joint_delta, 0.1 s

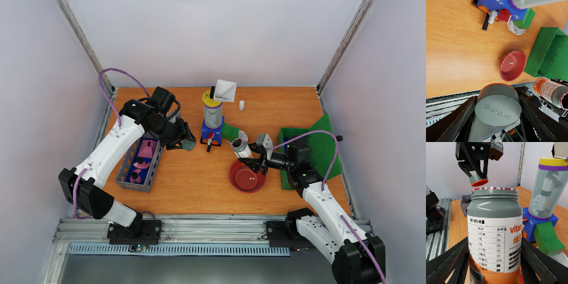R joints 15 49 28 -1 -52 -14, 222 -111 235, 35 91 -22, 92 -38 -7, 52. L joints -27 86 90 -73 25 -46, 256 93 258, 7 -52 -85, 22 -82 53, 49. Camera -160 -12 966, 51 2 -86, 1 -100 -1

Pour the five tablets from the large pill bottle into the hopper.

R383513643168368457494 L500500500500500500494
